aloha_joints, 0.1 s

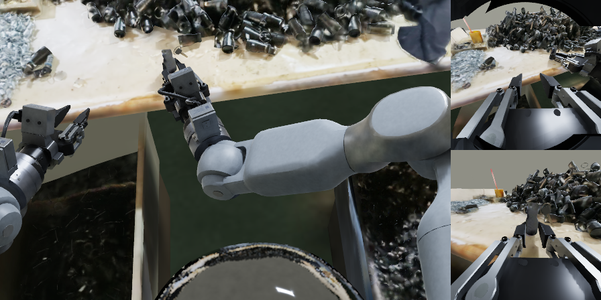R joints -160 -80 89 77 90 29 52, 714 105 25, 95 30 -9, 30 -95 2, 25. L joints 0 -8 47 -116 -83 9 -15, 583 278 79, 87 -31 -38, -34 -94 0, 39. Camera 0 0 854, 51 1 -86, -10 -99 -7
[-0.001, -0.147, 0.812, -2.020, -1.442, 0.151, -0.254, 0.40, -2.790, -1.399, 1.550, 1.350, 1.577, 0.502, 0.901, 0.26]

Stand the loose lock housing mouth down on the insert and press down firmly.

[-0.001, -0.147, 0.812, -2.020, -1.442, 0.151, -0.254, 0.41, -2.796, -1.403, 1.544, 1.346, 1.564, 0.514, 0.908, 0.00]
